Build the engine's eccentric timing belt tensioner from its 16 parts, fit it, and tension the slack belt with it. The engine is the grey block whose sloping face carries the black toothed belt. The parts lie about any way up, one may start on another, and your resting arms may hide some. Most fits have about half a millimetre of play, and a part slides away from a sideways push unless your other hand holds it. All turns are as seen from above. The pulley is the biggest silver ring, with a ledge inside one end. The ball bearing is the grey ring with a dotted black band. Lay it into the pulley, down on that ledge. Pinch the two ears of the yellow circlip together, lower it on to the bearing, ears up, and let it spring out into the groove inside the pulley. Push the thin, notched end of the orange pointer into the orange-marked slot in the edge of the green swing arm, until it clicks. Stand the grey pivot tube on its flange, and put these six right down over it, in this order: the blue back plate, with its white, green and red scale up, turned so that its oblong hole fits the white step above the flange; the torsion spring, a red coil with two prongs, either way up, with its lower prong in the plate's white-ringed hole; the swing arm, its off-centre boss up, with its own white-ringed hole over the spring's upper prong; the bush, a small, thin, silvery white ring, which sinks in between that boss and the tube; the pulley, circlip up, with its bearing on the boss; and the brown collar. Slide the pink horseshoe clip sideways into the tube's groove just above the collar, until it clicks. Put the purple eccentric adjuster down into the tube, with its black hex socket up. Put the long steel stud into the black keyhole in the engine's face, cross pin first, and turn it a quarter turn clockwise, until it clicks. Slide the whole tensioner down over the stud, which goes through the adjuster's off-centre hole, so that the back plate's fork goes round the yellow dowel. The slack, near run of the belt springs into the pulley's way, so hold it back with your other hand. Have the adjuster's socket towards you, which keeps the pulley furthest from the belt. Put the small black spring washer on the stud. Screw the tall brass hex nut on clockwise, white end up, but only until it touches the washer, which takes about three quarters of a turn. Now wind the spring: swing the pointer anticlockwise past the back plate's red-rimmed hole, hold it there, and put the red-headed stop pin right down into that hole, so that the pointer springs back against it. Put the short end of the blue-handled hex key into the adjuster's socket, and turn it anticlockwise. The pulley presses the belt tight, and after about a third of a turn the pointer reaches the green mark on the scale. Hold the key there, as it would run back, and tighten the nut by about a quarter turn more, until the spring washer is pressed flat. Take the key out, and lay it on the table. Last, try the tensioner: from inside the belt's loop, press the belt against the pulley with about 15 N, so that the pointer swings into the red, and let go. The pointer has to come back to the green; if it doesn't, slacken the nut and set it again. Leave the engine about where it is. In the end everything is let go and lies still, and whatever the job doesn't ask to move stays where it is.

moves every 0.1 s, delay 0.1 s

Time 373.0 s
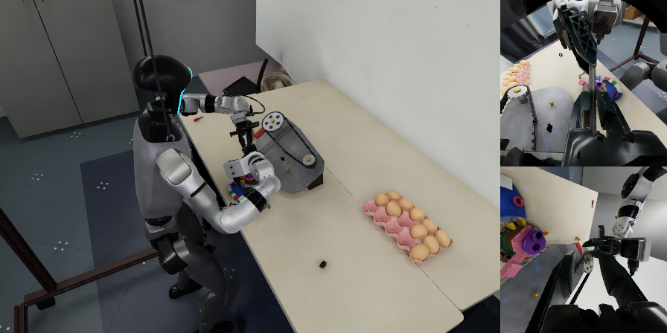C542 R494677461470543585472410535032e485675392 L496680467513544411405532502011e443662514

hold
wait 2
R500501500500500500468
R500501500500500500468
R500500500500500500483
